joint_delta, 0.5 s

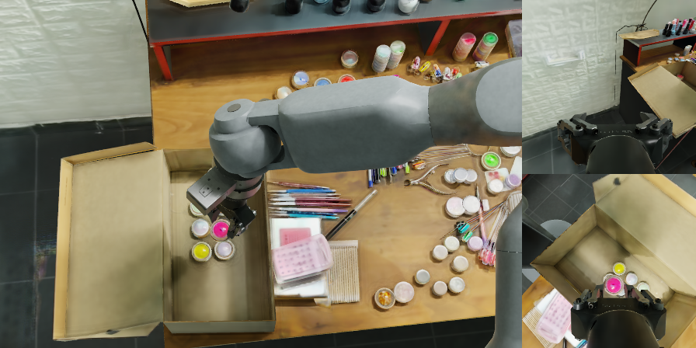R joints -140 -80 92 95 48 -28 -51, 366 81 133, -14 20 -97, 82 57 0, 37. L joints 135 -41 -113 -91 -39 22 75, 296 595 266, 72 -37 -59, -46 -89 -1, 102. Camera 94 63 1201, 32 -6 -95, -18 -98 0

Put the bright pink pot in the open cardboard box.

R450442503496505465553493
